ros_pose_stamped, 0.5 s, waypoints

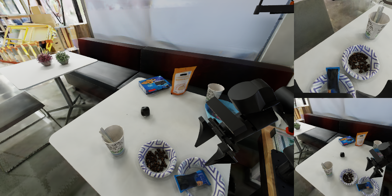R 272 151 143, 56 54 -63, 70 -72 1, 57. Camera 302 403 509, 45 -66 -60, -84 -55 -3
pose: {position: {x: 0.2725, y: 0.1512, z: 0.1427}, orientation: {x: -0.836, y: -0.340, z: -0.400, w: 0.158}}
gripper: {position: 0.0569}

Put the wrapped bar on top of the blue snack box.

pose: {position: {x: 0.2479, y: 0.1509, z: 0.1060}, orientation: {x: -0.833, y: -0.372, z: -0.373, w: 0.171}}
gripper: {position: 0.0576}
